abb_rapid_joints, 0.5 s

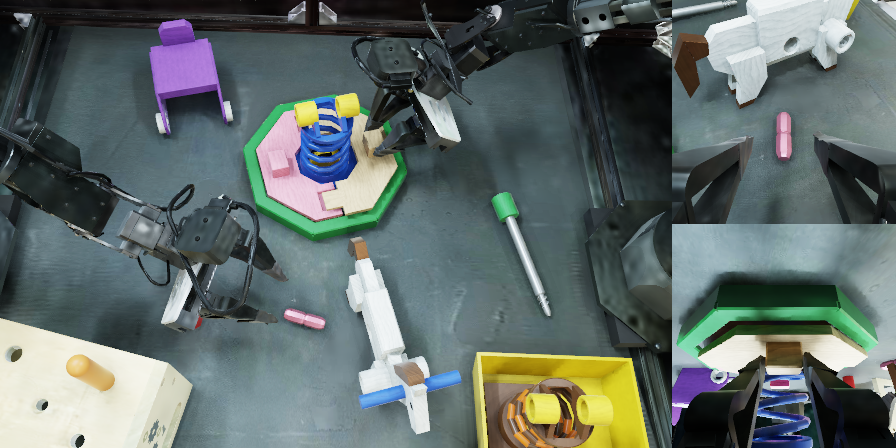R joints -43 12 33 62 39 -106, 180 -91 54, -19 61 -77, -96 -29 2, 30. L joints 0 10 51 25 -32 -14, -49 35 60, -23 -83 -51, -96 26 0, 42. Camera -261 -11 699, 44 -4 -90, 1 -100 5
T_ROB_R: MoveAbsJ [-42.7,12.1,33.0,61.7,39.4,-105.6], vmax, fine, tool0;
T_ROB_R: g_MoveTo 29.9;
T_ROB_L: MoveAbsJ [-0.1,10.4,51.1,25.1,-32.3,-13.8], vmax, fine, tool0;
T_ROB_L: g_MoveTo 41.7;

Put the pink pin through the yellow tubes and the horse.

T_ROB_R: MoveAbsJ [-42.7,13.7,34.2,63.9,38.5,-108.3], vmax, fine, tool0;
T_ROB_R: g_MoveTo 0.0;
T_ROB_L: g_MoveTo 41.2;
